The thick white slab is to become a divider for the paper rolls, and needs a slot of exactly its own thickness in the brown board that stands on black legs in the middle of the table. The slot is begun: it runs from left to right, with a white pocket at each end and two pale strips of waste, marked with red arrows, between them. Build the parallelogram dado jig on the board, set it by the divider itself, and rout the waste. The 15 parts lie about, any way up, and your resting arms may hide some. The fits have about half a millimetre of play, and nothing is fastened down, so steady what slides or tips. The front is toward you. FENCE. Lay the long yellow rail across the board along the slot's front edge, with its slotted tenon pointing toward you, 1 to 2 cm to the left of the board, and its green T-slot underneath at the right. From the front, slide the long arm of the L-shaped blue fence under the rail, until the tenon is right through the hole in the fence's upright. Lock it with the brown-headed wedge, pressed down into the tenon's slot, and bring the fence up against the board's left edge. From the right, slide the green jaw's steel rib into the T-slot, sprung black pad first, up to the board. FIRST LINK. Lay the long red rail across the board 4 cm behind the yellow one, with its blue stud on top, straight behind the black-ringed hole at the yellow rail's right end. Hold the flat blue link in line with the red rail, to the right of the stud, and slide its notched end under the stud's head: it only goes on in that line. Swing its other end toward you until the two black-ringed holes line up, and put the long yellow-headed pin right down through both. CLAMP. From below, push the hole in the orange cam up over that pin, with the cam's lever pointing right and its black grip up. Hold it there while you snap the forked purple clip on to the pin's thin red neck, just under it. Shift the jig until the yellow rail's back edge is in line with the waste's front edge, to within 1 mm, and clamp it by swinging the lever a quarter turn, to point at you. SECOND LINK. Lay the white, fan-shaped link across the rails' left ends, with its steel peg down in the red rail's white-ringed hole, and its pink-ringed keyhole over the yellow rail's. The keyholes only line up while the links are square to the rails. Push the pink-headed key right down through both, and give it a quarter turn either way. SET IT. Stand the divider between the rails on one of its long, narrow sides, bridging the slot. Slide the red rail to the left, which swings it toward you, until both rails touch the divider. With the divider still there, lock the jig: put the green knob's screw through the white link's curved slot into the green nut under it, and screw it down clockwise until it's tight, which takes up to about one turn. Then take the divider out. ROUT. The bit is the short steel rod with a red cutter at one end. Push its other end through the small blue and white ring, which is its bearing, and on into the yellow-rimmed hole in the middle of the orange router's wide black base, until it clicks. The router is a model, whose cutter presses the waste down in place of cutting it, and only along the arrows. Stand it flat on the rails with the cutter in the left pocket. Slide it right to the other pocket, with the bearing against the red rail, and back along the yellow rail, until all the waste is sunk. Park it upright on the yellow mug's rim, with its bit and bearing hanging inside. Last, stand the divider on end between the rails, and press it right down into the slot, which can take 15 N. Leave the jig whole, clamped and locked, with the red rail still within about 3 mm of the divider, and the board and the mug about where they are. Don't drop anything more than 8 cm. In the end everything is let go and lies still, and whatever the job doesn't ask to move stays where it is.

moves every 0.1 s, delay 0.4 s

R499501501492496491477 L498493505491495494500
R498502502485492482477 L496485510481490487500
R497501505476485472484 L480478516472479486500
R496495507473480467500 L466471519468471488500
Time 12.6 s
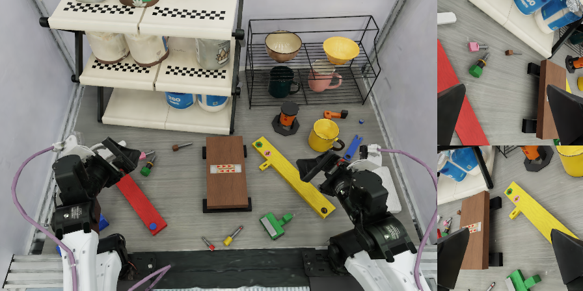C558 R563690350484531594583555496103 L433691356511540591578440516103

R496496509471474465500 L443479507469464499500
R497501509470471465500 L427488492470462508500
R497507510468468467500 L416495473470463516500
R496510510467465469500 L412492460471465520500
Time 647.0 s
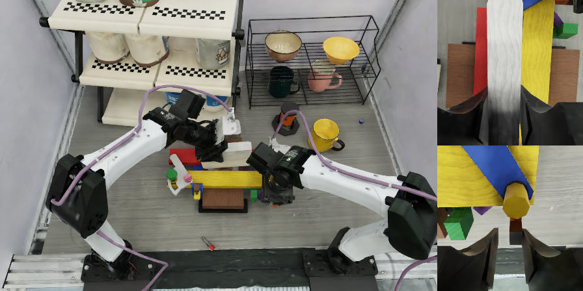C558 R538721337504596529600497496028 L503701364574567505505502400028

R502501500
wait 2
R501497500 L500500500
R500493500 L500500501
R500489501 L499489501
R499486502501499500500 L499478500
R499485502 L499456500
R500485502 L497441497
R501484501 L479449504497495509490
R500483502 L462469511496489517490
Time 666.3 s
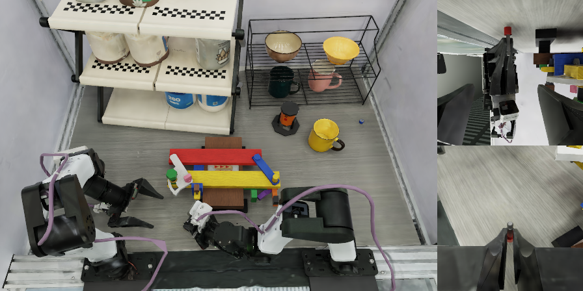C558 R473729322418525551552498585007 L454717326569570485522500598079

R500497501
R500498501
hold
hold
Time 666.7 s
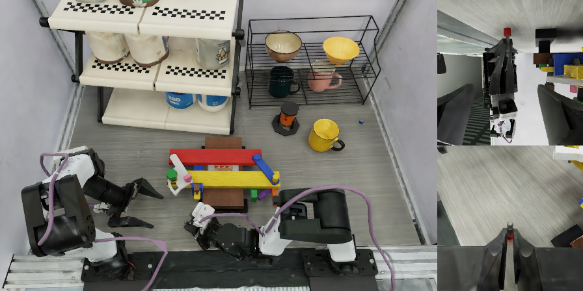C558 R474729322417522552553498585007 L454717326569570485522500598079

R500501500
R499503501499500498494
R498504501499500497494
R498505501499500496494
R498504501499500497494
R496502501
R496500501
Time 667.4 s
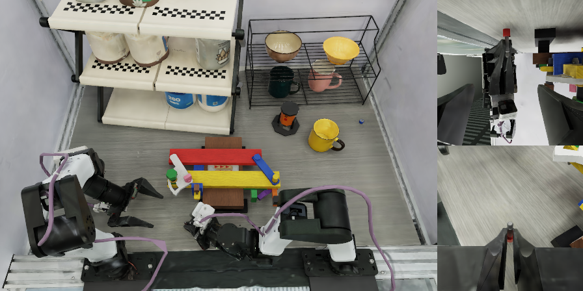C558 R474729322417521552553498585007 L454717326569571485522499598079

R495499501
R495499501
R495499501
R495499501
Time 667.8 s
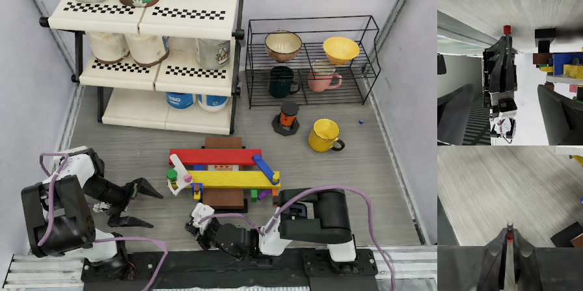C558 R474730322418524552552497585007 L454717326569571485522499598079

R496499501
R498500500
hold
hold
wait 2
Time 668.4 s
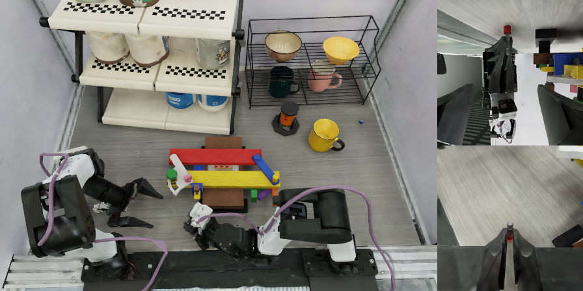C558 R473730322418524551552497585007 L454717326569571485522500598079

R499500500500500500526
R499499500500500500526
R499499501500501500523
hold
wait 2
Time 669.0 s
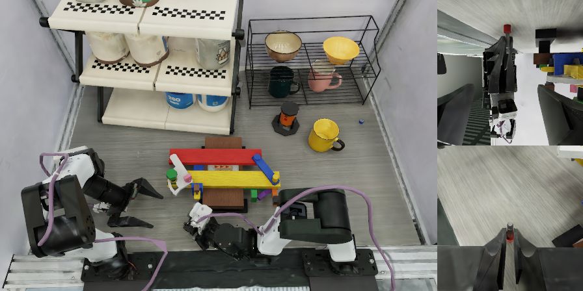C558 R473730322418524551552497585019 L454717326569571485522500598079

R502501501
R502501501
hold
hold
hold
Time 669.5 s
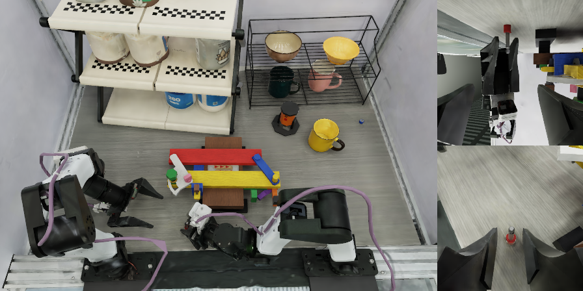C558 R473729322418524551552497585031 L454717326569571485522500598079

R513476490500500504500
R525451480500500508500
R520428481500501508505
R507417485500500505505
R502433503500503496500
R504453516499505486500
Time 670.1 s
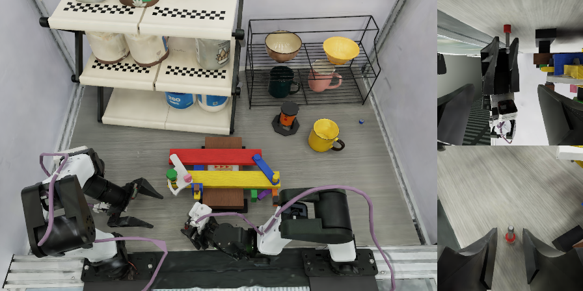C558 R474728321418524552553498585031 L454717326569571485522500598079

R515476537498509480500
R524488557497514478500
R532496573496517479500
R535496575495517482500
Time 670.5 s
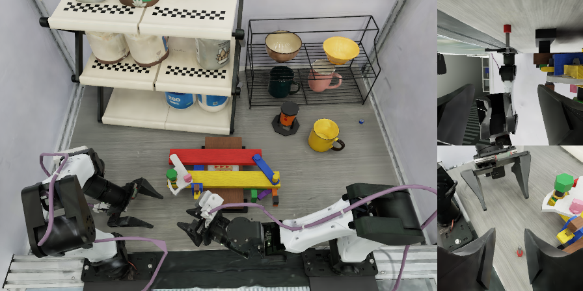C558 R475697317415511552553505585036 L454717326569571485522500598079

R538495572494517485500
R540493569494516488500
R543495567493516489500
R546498566492516490500
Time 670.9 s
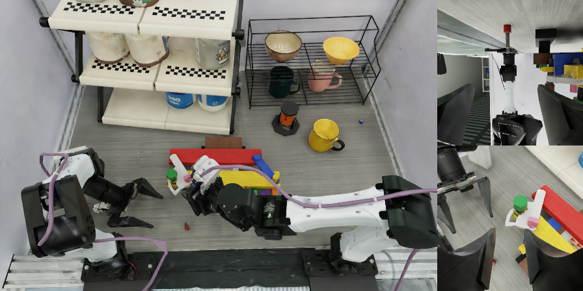C558 R479687337428523565567499574036 L454717326569571485522500598079

R549503564491515491500
R551508562491515491500
R555510558490515492500
R557509556490515493500
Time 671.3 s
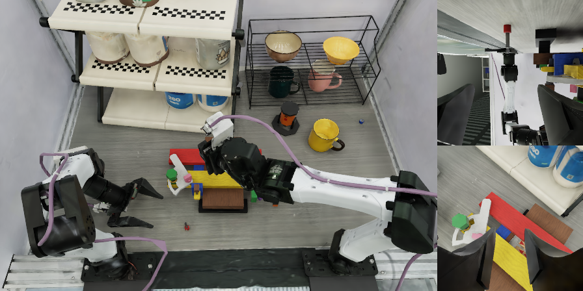C558 R492681362446532578582495558036 L454717326569571485522500598079

R561508552490515495500
R564508549490515495500
R568510543490515496500
R569511540490514497500
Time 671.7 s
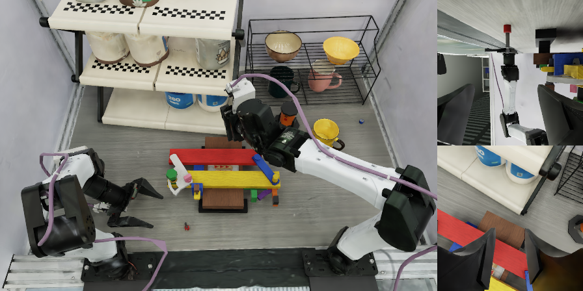C558 R509680384467540585592494539036 L454717326569571485522500598079

R572512535490514498500
R574512532490514499500
R576512526490514499500
R577512522490514500500
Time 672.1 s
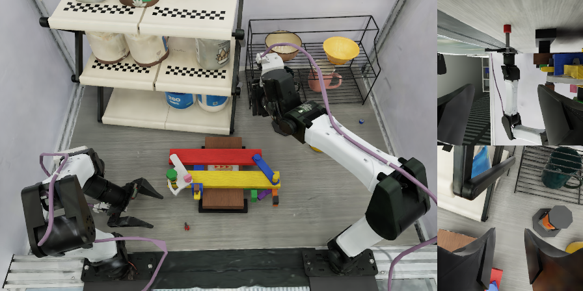C558 R532680401487547587598493519036 L454717326569571485522500598079

R578514516490513500500
R579515513490513501500
R580517507490513502500
R580518503491513503500
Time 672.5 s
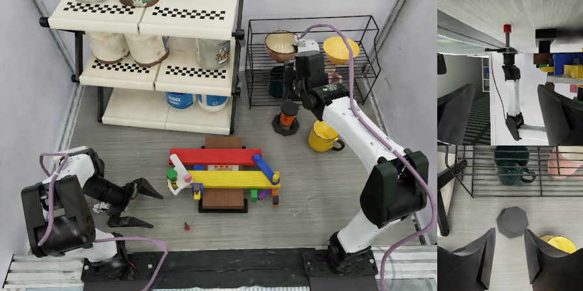C558 R557682413505554584600494498036 L454717326569571485522500598079

R579521497491513504500
R578523494492513504500
R575530491492512504500
R573536489493512505500
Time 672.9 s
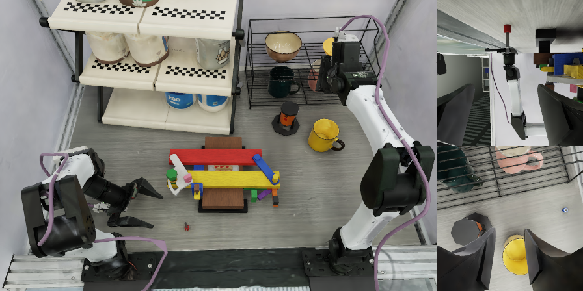C558 R585684418521560577597495478036 L454717326569571485522500598079

R551555491495507504500
R531571494497503503500
R509584500498498502500
R499587508500495501500
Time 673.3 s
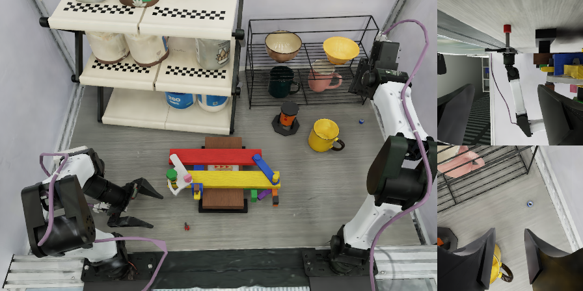C558 R613691415533566567591496459036 L454717326569571485522500598079

R502569517503495500500
R505551523505496498500
R505525522506496498500
R503510516506496498500
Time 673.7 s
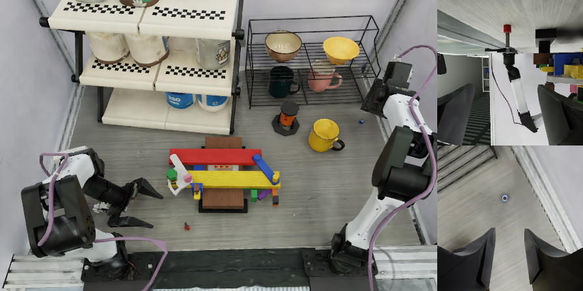C558 R624711410536572559587496451036 L454717326569571485522500598079

R500503509504497498500
R499503505502497499500
R498505502501497499500
R498506501500497500500
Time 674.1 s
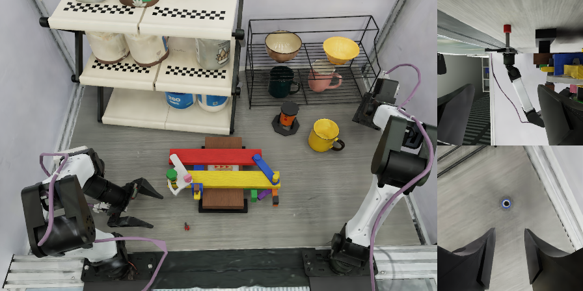C558 R625727414535572560588497452036 L454717326569571485522500598079

R497507500500497500500
R497507499
R498507498
R499505499
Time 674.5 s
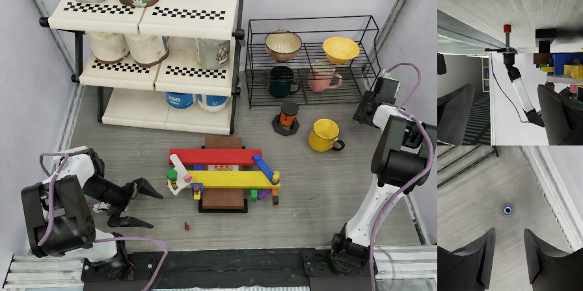C558 R626726416536570562588497453036 L454717326569571485522500598079

R499503499
R500502499
hold
hold
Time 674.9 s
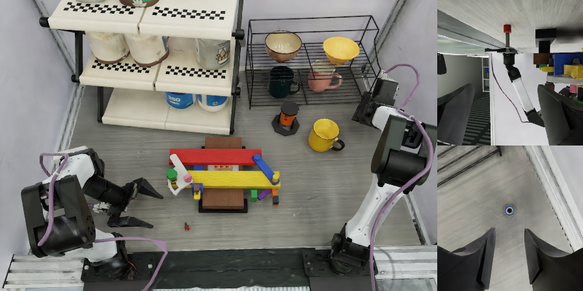C558 R625727416534570563589497455036 L454717326569571485522500598079

hold
R503505505
R505510509
R505510510
R507505512
R508496516505500499500
R509491518506500498500
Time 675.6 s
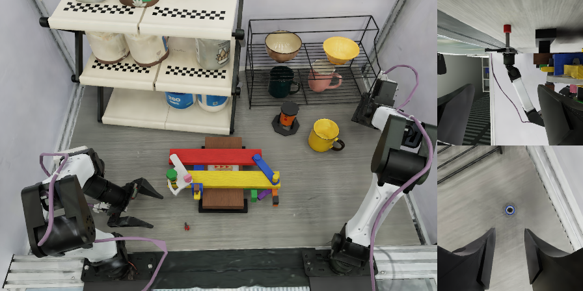C558 R625729416534570563589497455036 L454717326569571485522500598079

R510490518506500498500
R510491516505501498500
R510493515504501498500
R509496514504501499500
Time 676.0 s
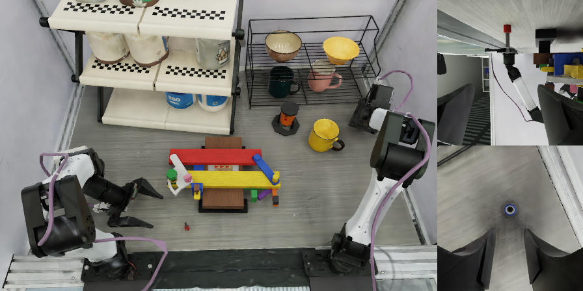C558 R625736416532573560590497456036 L454717326569571485522500598079

R509496512503501499500
R507496508
R506496506
R505496504
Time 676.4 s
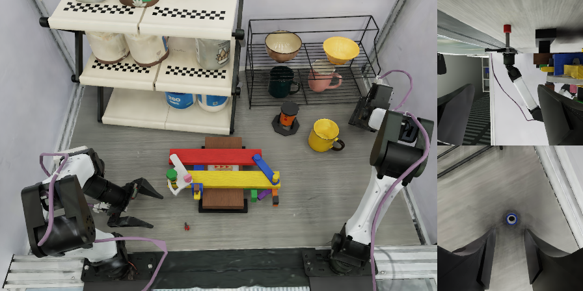C558 R626736419533571562590497456036 L454717326569571485522500598079

R506496504
R506496504
R505497504
R503497502
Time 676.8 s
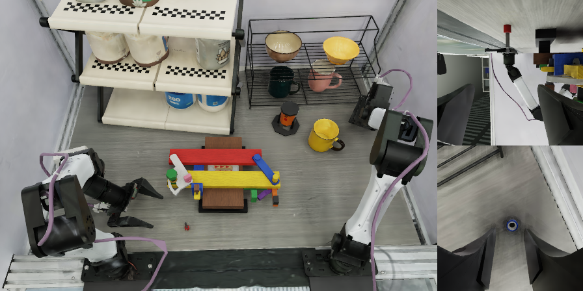C558 R626736420533570563590497456036 L454717326569571485522500598079

R501497501
R500497500
R500497500
R499497500
R500497500
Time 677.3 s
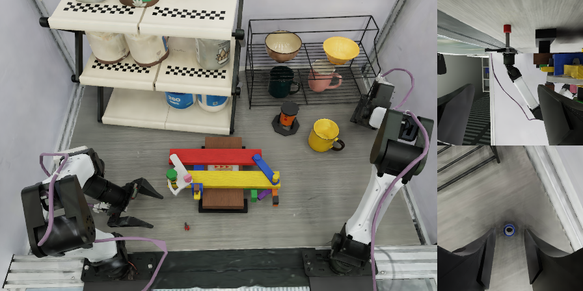C558 R628736421534570563589498455036 L454717326569571485522500598079

R500497501
R500497501
R500497501
R500498500
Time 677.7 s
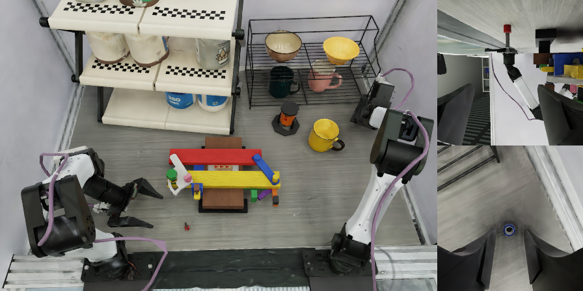C558 R628736421534570563589498455036 L454717326569571485522500598079

hold
hold
hold
hold
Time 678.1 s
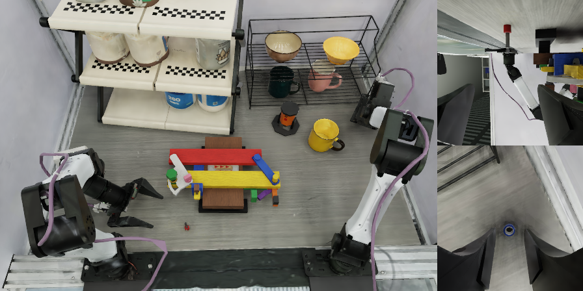C558 R628736421534570563589498455036 L454717326569571485522500598079

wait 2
R500499500500500500464
R499499500500500500464
R500498500500500500477
R500498500500500500487
R500499500500500500487
R500499500501500500487
hold
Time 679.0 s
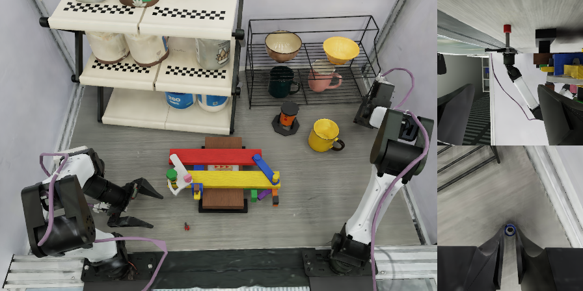C558 R628736421534570563589498455013 L454717326569571485522500598079

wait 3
R500475501504500498490
R500451503507500497490
R497429500509499496490
R494419496509499497490
R478427491505495498490
R462438488502491499490
R445455483498486500490
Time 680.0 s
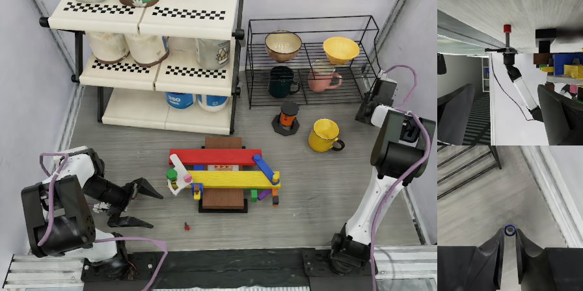C558 R628728422534567566589498455013 L454717326569571485522500598079

R432466481495482501490
R424480479492479501490
R422492475489478501490
R419504475488477500490
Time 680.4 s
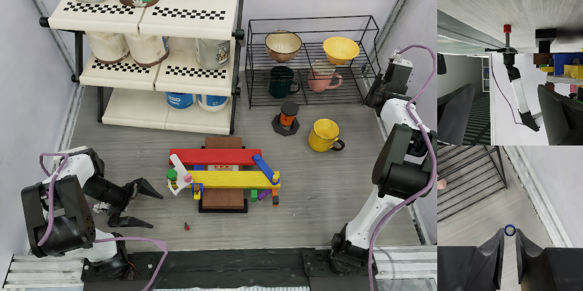C558 R624703419535558574590500457013 L454717326569571485522500598079

R415511474487476499490
R413516473488475498490
R413518471488475497490
R415519469490475497490
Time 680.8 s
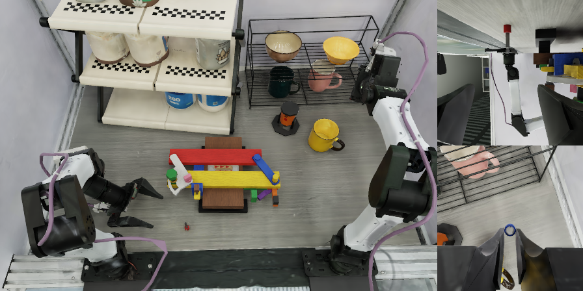C558 R603690414521558579597501474014 L454717326569571485522500598079

R416519467491476496490
R418520464492476495490
R420520461492476494490
R424521458493476493490
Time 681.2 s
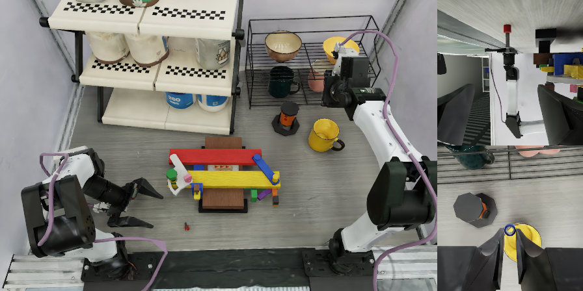C558 R576689408501562578600499499014 L454717326569571485522500598080

R428521455493477492490
R433523450494477491490
R436523447495477491490
R441524442496477490490
